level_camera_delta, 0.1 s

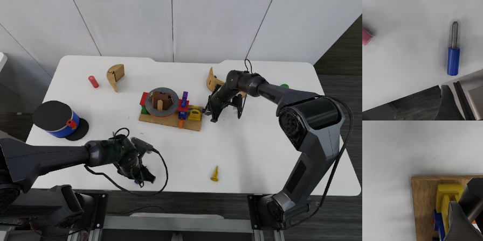R 128 671 379, -29 95 5, -18 -1 -98, 20. L -152 680 113, -5 99 -12, 91 0 -42, 41. Camera 765, 2 90 44, 100 -2 0

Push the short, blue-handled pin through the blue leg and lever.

R500500500500500500480 L499518500500499501499
